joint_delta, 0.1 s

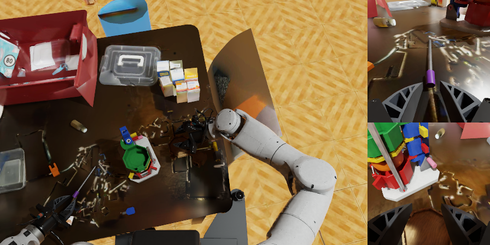R joints -19 -50 -9 -79 53 8 41, 447 1 106, 2 76 -65, 100 -6 -4, 43. L joints -23 34 72 -87 -47 -28 -32, 222 421 19, 75 -41 -52, -48 -88 1, 35. Camera 69 -40 1194, 38 2 -92, 1 -100 -1

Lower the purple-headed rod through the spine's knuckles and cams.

R500500500500500500500499 L474495521505506506509501
